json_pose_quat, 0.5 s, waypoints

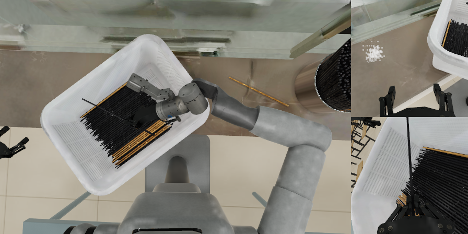R 303 171 149, -24 85 -47, 75 -14 -65, 5. L 252 543 167, 71 -39 -59, -46 -89 4, 72. Camera 295 -6 837, 3 2 -100, 1 -100 -2
{"right": {"position": [0.303, 0.171, 0.149], "rotation": [0.502, -0.747, -0.419, -0.120], "gripper": 0.005}, "left": {"position": [0.252, 0.543, 0.167], "rotation": [0.124, 0.868, -0.201, 0.437], "gripper": 0.072}}

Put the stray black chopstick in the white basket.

{"right": {"position": [0.317, 0.153, 0.076], "rotation": [0.352, -0.760, -0.535, -0.114], "gripper": 0.000}}
